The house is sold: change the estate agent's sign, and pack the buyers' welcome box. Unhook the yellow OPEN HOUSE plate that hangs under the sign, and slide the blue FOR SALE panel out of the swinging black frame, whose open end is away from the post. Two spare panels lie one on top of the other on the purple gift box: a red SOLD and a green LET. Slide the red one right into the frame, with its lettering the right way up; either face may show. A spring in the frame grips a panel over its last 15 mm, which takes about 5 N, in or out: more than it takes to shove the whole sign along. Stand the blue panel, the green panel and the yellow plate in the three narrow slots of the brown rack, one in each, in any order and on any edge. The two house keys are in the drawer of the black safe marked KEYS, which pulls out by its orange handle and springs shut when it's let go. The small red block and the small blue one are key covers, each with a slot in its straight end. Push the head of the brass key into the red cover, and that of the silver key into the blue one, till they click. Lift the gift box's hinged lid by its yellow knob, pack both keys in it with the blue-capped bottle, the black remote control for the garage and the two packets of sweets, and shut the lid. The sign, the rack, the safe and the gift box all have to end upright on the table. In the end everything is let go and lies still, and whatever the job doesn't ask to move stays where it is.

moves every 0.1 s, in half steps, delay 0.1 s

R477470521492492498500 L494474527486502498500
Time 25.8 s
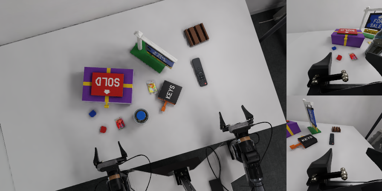C583 R593833273475535590595490530100 L452834232473534590596507527100

R456438539485484496500 L489446555471506494500
R438436557488480497500 L482436578470508496500
R432452564494480498500 L481444588478508496500
R432478562494482498500 L481464588479508494500
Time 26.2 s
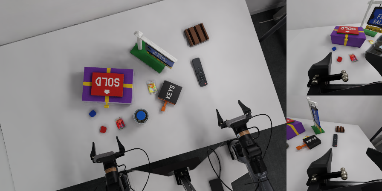C583 R585826280468544584591491540100 L449827241476551583597509522100

R430496557496482499500 L479476588481508495500
R426506556498482499500 L475482587483506495500
R426512554499482502500 L475490587483506495500
R426514554501482504460 L473494586483506495460
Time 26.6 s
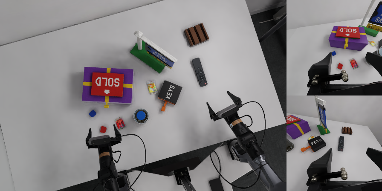C583 R574828288459549577586492550100 L446824255481561577598509516100

R425516551500480506460 L473498586483506495460
R424518549500478506460 L475502582483508493460
R423518551500478506474 L475504582483508493460
R426518554501478504487 L475506582485508494460
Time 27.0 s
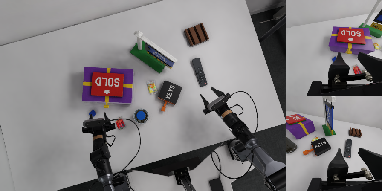C583 R562834296451550571580494560044 L441824270486569571599508512035

R428516554500480506500 L475506580485508494465
R432516557500480506500 L471508579486508492481
R434520558500482506500 L471510579486510492500
R437522559501482504500 L472510577488510492500
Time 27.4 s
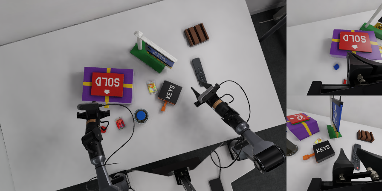C583 R551837304442550565573497568041 L436825283491575566600507506000

R439526560501482504500 L472514577490510493500
R441528560501482504500 L470516575490510491500
R445526555501484504500 L472516571490510491500
R462518539501488504500 L482512549492508491500
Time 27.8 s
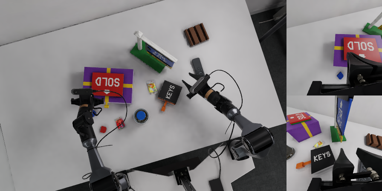C583 R542842313436549559567498574041 L431827295496578562600505501000

R468516532501490504500 L490516535495506495500
R471516529501492504500 L495518526497504495500
R471516527501492504500 L495520524497504495500
R476514524501492504500 L494518521497504495500
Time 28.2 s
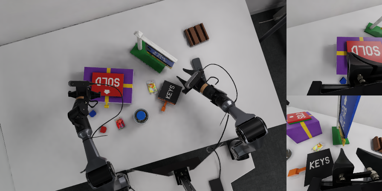C583 R536846318432548555562499578041 L428830301499580560600503498000

R480510519501492504500 L495514517497504495500
R483508516501494504500 L498510514
R485506515501496504500 L499508512
R487506515501496504500 L499508512
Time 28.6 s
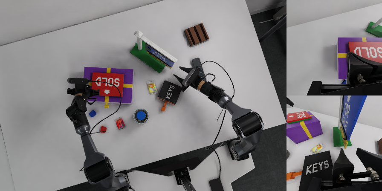C583 R533848320429548552560500580041 L427833304501581559600502496000

R487506515 L499510512
R487506515501496502500 L499508512499502496500
R493504510 L500506508
R496502507 L502502507
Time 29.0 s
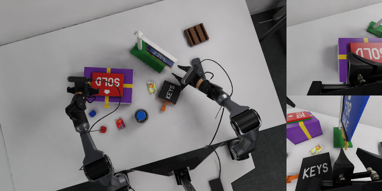C583 R531849322428547551558500581041 L426834305501581559600502495000

R496500505 L503500503
R498498506 L503500503
R499498504 L504500501
R499500504 L504500501
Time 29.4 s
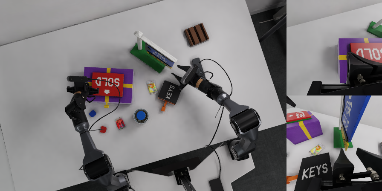C583 R531849322428547551558500581041 L426834305502581559600501495000

R499500504
R501498504
hold
hold
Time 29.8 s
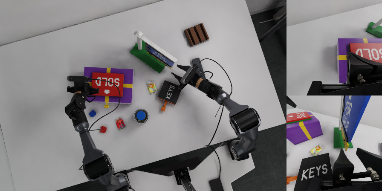C583 R531849322428546551558500582041 L427834306503581559600500495000

hold
hold
R482510512499500502500 L500512500
R464520523 L502524501
R454526529499498502500 L502534501
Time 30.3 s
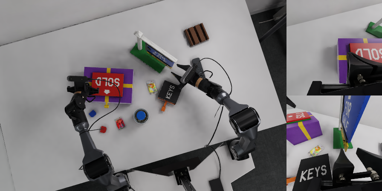C583 R529850324427546551558501582041 L427835306503581559600500495000

R453526528 L502540501
R468518516499500502485 L502540501
R486512506500502500485 L500538500
R496506501498502499466 L499526502
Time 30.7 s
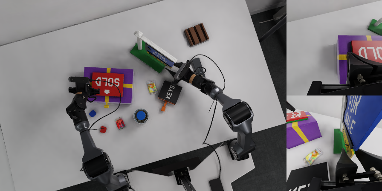C583 R523853328426545550557502582030 L427840305504581558600499495000

R498502499500502500473 L499516502
R498502499500500500488 L499506502
R499502498 L500504500
R497502497 L500504500
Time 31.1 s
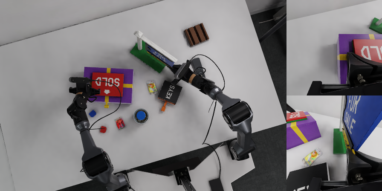C583 R523854328426545551557502582005 L427842305504581559600499495000

L500504500
R497500495493500504496 L513504499
R497498495483500510496 L525502499
R494496490477500514496 L542500499
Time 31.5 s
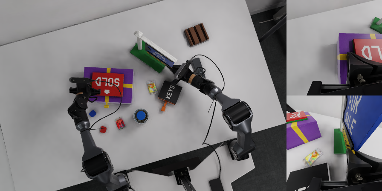C583 R522854328426545550557504582005 L427843305503581559600500495000

R493494488475498516496 L553498496
R490494485479498515496 L558500494
R488492482484500512496 L560500494500500500500
R493494488491500508496 L543500496
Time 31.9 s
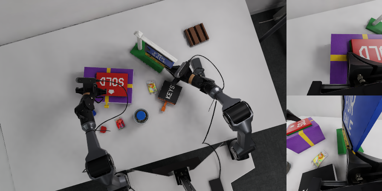C583 R521853325422545544557520580005 L436843306503580560600500496000

R492494485 L539498494
R492492483 L537498494
R490490483 L537498494
R494490486 L526498495
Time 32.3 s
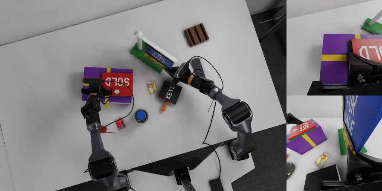C583 R519853324421544543556522579005 L442843305502580560600500496000

R496490486 L522498496
R495490488 L520498495
R495490488 L523498494
R495488488 L524498494
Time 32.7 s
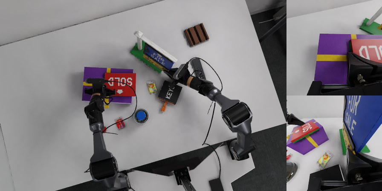C583 R518853322421544543556523579005 L445843305502580560600500496000

R497488489 L524498494
R497488489 L524498496
R498488491 L516498496
R500490494 L509498496
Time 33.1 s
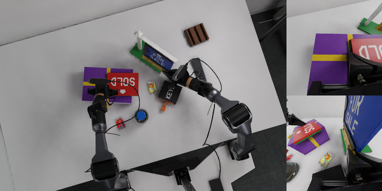C583 R517852321421544543556523579005 L448843305502580560600500496000

R501490496 L505498495
R501492496 L505498495
R503492497 L505498495
R503490497 L505498497
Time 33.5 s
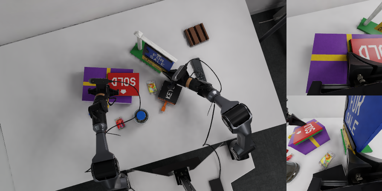C583 R517852320421544543556523579005 L448843305502580559600500496000

R502492499
R501496498
hold
hold
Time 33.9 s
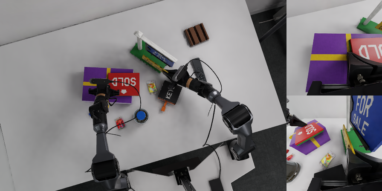C583 R517851320421544543556522580005 L449843305502581559600500496000

hold
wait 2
R525496484506500487496 L498492499
R549492466513500477496 L498484499499502498500
R551492467515498475496 L498484499
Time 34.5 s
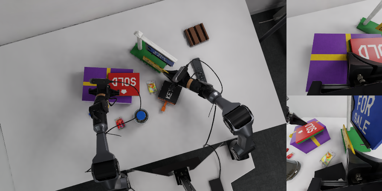C583 R520850317424547544557517580005 L449843304503581559600500495000

R557494466516498473496 L496486501
R563494462517500469496 L495490503
R557496468515500475496 L495490505
R562500472516500471496 L503492505
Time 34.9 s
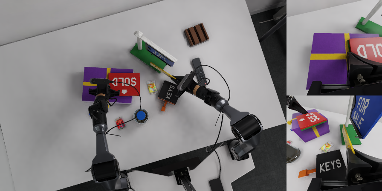C583 R530848311431554548557500582005 L449842304504581558600499495000

R567502469515498469496 L512492503
R559502475514500473496 L513494504
R567506484513500470496 L522496502
R576506488516500467496 L527500501
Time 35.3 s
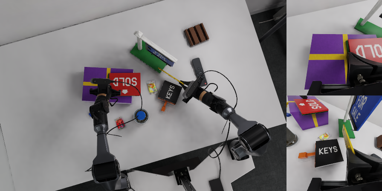C583 R539848306439560552554484583005 L451841304504581558600499495000

R564506493512500472496 L522502502
R562506516511502476496 L520504502
R564504539510506480496 L520504502
R565500550512508480496 L522502502
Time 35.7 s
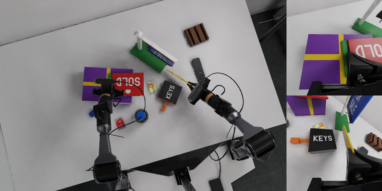C583 R550849307448564557552471580005 L455841304504581558600499495000

R553496563510510493496 L514502502
R540492578508512502496 L506502502
R534492586505514512496
R517496563503510511496
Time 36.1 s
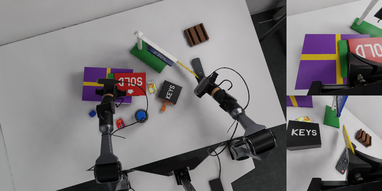C583 R559848318454563563556465575005 L457841304504581558600499495000

R517498563500512521496 L497488503
R519496572499516531496 L495474503
R516496561499514527496 L495474503
R514494560498516530496 L493466502
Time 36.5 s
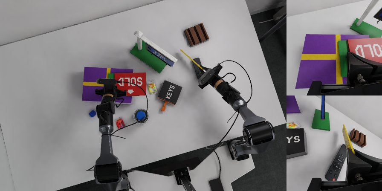C583 R562847328453557567566473570005 L457839304504581559600499495000

R515492565496520534496 L491462502
R519488578498526537496 L491470502
R521486587498532537496 L491482502
R515490565499524527496 L494492500
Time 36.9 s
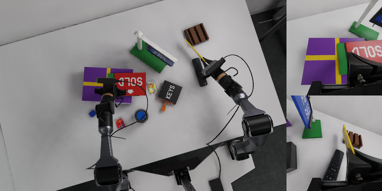C583 R565845339453550573578485561005 L457835304504581559600499494000

R509490563498524522496 L494496500
R505492564497524518496 L493496502
R502492565498524516496 L493496502
R502498552497520512496 L493496502
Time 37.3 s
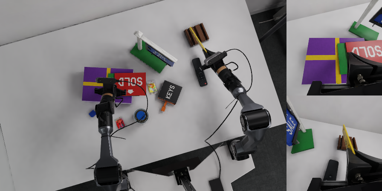C583 R566843349458545579586493550005 L457834304504581559600499494000

R501512540495516509496 L496498501
R499522531496512507496
R499526527496508505496
R498524522497506503496
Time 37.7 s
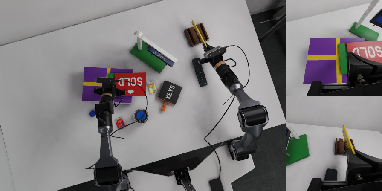C583 R566845354462545581590498543005 L456834304504581559600499495000

R498520520498506501496
R496518520
R496518520499506502496
R497518518
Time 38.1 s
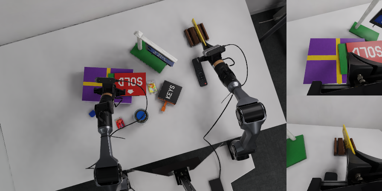C583 R565847356464546581591499541005 L456834304504581559600499495000

R498514514
R499508510
R498504508
R498504508
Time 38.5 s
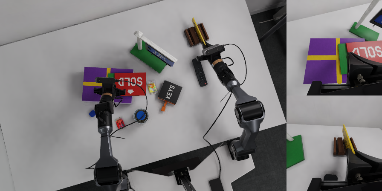C583 R566848357465546582592500539005 L456834304504581559600499495000

R498504508
R498504508
R498504506
hold
hold
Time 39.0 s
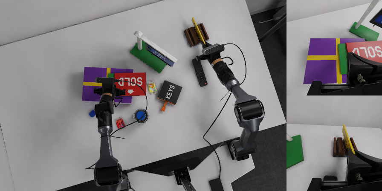C583 R565849358465546582592500539005 L456834304504581559600499495000

hold
hold
hold
hold
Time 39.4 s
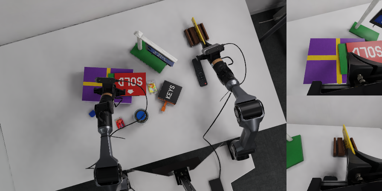C583 R565849358465546582592500539005 L456834304504581559600499495000

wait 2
R501508496499502502496 L521498521512500503500
R502516492 L544496544521500506500
R503522490499504502496 L552496552527500508500
R503520490 L558500558531502507500
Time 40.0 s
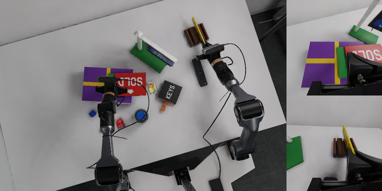C583 R565850358465544583592501538005 L461832309501575566600502495000

R501516490 L559502563534504505500
R500510492 L553502555530506502500
R500520494 L554498559533512501500
R500530494 L555496563535516500500
